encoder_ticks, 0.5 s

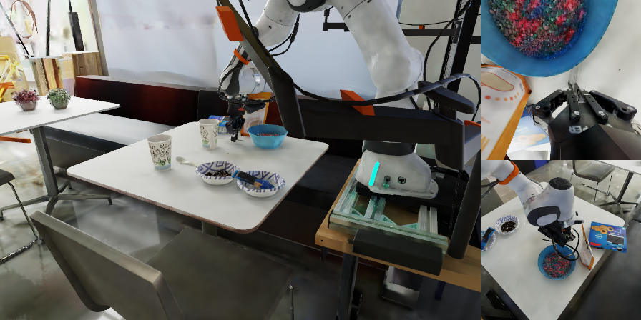R joints -4 36 -10 -112 17 153 -28, 612 -159 24, 9 0 -100, 1 100 0, 11. Camera -62 979 464, 46 -81 -38, -87 -49 0
1997,2461,1935,772,2245,3791,1734,11

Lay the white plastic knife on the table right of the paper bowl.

1998,2471,1935,780,2251,3793,1727,0
